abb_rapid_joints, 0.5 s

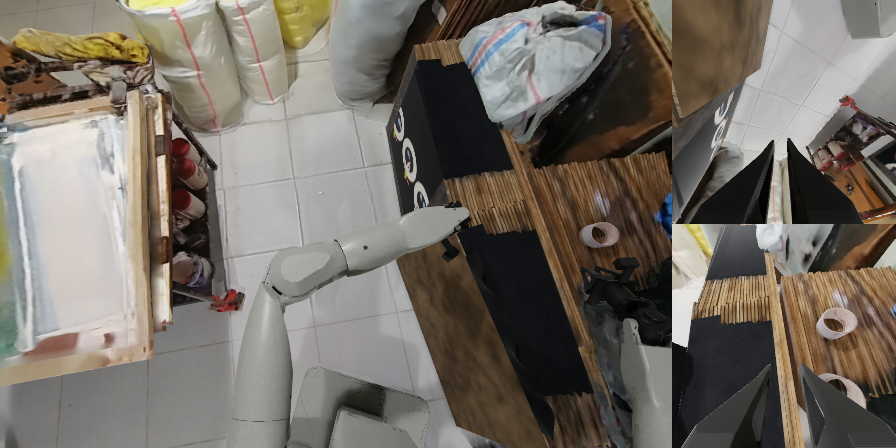R joints -27 -71 25 93 -68 -45 8, 680 -490 746, 72 21 -66, 28 -96 -1, 35. L joints 88 14 -97 -67 -8 14 93, 678 -16 683, -1 23 -97, -77 62 15, 15. Torso joints -625. Base. Camera 319 128 1716, 30 11 -95, 27 -96 -3
T_ROB_R: MoveAbsJ [-26.8,-71.5,24.8,92.9,-68.3,-44.8,8.3], vmax, fine, tool0;
T_ROB_R: g_MoveTo 35.2;
T_ROB_L: MoveAbsJ [87.5,14.3,-97.2,-67.0,-8.3,13.6,92.8], vmax, fine, tool0;
T_ROB_L: g_MoveTo 15.0;
Set_torso [-625.0];
Set_base [0.0,0.0,0.0];

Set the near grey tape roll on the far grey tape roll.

T_ROB_R: MoveAbsJ [-26.9,-71.6,25.2,92.9,-66.7,-44.8,9.4], vmax, fine, tool0;
T_ROB_R: g_MoveTo 36.8;
T_ROB_L: g_MoveTo 14.3;
Set_base [2.9,1.4,0.6];
